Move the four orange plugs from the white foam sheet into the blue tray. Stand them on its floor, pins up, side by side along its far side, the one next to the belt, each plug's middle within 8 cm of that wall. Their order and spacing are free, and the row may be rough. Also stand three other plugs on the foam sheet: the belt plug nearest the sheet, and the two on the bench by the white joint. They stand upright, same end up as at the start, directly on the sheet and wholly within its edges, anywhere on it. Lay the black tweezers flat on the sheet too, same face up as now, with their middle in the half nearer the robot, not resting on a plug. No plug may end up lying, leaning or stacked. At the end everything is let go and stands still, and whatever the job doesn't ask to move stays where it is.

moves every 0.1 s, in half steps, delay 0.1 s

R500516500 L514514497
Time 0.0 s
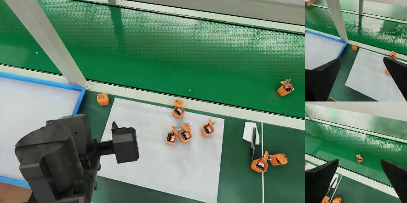C567 R621600304489564576599501514086 L469603280491566575599497514086

R500532498498498500500 L526528497500504500500
R502566502494492498500 L554560490498510500495
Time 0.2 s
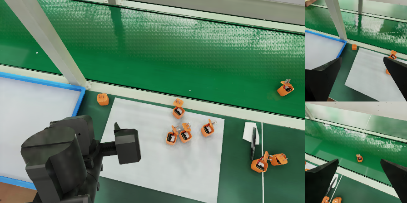C567 R621603304489564576599501514086 L471605280492566575599498513086

R504590506492488498500 L573582485496516500495
R509612522486482497481 L589600478494522500476
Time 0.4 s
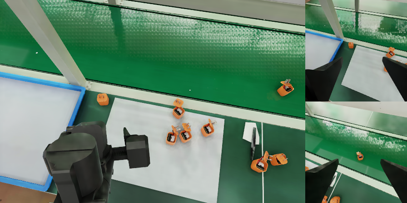C567 R621610304487566574599501517086 L477612279495566575600498508081

R516618533484478495481 L591604476494524500479
R522616547482476493483 L597606478496526502474
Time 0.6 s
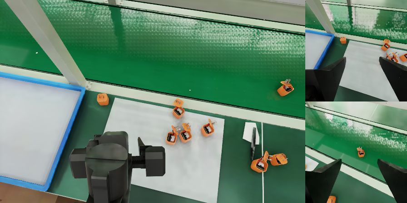C567 R623621306483570570597501523066 L486622276501568573600499500059

R523610557484476493500 L597604480496528502494
R519596563486480495494 L596596490496524502492
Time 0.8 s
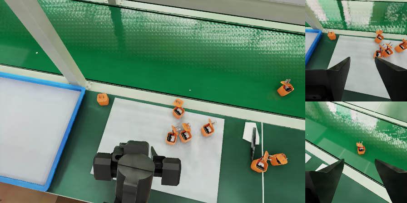C567 R625633311479575563595501531056 L496632274507569572600500491043

R513586563490484494505 L592592498496520500507
R502560548494490496500 L568566507498512500500
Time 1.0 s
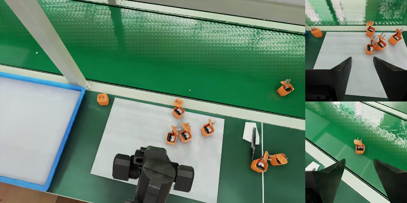C567 R627645319476579557592501539056 L507644273513571570598500481042

R495540532 L545540512
R497514516 L520514509
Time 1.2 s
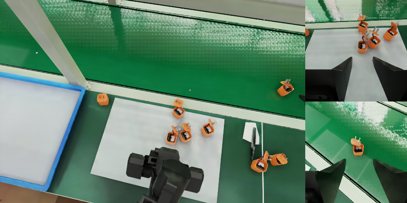C567 R627649322475579556592500540055 L511648273515571569598500478042

R500504506 L506504504
hold
